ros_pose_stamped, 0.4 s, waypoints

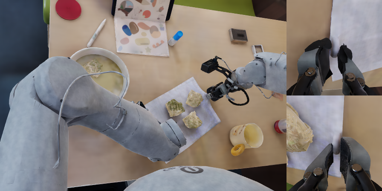R 372 -393 26, -10 18 -98, 46 -87 -21, 8. L 230 -129 26, 16 -27 -95, 44 -84 32, 8. Camera 158 205 836, 24 -35 -90, -9 -94 34
right_pose: {position: {x: 0.3720, y: -0.3935, z: 0.0261}, orientation: {x: -0.965, y: -0.239, z: 0.028, w: 0.102}}
right_gripper: {position: 0.0081}
left_pose: {position: {x: 0.2305, y: -0.1285, z: 0.0265}, orientation: {x: 0.958, y: 0.238, z: 0.044, w: 0.154}}
left_gripper: {position: 0.0082}

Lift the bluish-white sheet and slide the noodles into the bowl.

right_pose: {position: {x: 0.3619, y: -0.3719, z: 0.1388}, orientation: {x: -0.966, y: -0.216, z: 0.033, w: 0.139}}
right_gripper: {position: 0.0000}
left_pose: {position: {x: 0.2489, y: -0.1336, z: 0.1407}, orientation: {x: 0.956, y: 0.215, z: 0.047, w: 0.192}}
left_gripper: {position: 0.0000}
